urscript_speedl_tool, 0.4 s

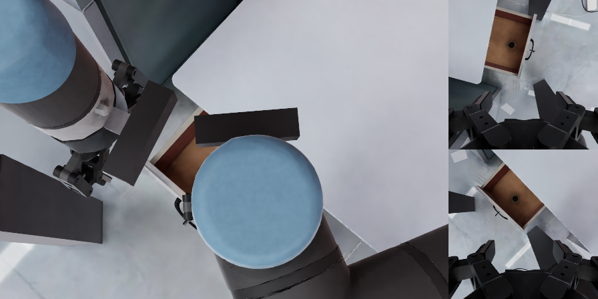R 31 554 64, 5 99 10, 100 -5 7, 77. L -125 554 138, 5 100 0, -43 2 -90, 85. Camera 1585, 0 97 23, 100 0 0

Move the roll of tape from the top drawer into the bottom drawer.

speedl(in_tool([-0.036, 0.009, 0.045, -0.09, 0.10, -0.08]), a=5) # right
rq_move(31) # right
speedl(in_tool([0.014, -0.006, 0.056, 0.00, 0.01, -0.28]), a=5) # left
rq_move(0) # left
